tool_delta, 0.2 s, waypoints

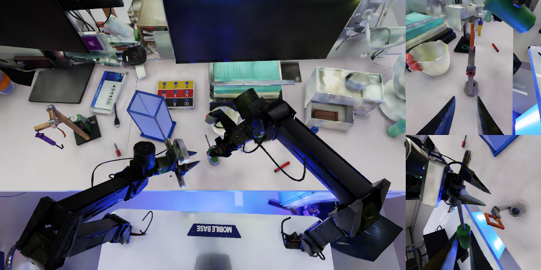R 8 677 225, -68 70 -21, 51 65 56, 15. L -56 773 240, 87 37 32, 36 -4 -93, 29. Camera 866, -4 92 38, 100 4 0

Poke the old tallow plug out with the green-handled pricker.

R507511469516508549485 L506507507494504507501
